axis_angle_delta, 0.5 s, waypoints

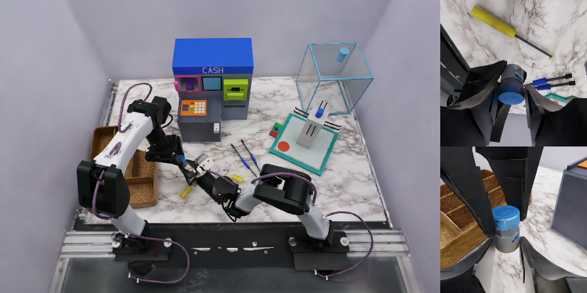R 246 158 134, 68 72 13, 73 -68 -1, 27. L 255 178 162, -11 -13 -98, 99 -7 -11, 31. Camera -160 21 979, 49 1 -87, 0 -100 -1

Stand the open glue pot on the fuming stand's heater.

right position: 0.2 -0.1 -0.9; rotation: -0.91 0.32 -0.26 1.9; gripper: 0.0
left position: 0.1 0.0 0.0; rotation: 0.72 -0.69 0.02 0.4; gripper: 0.0
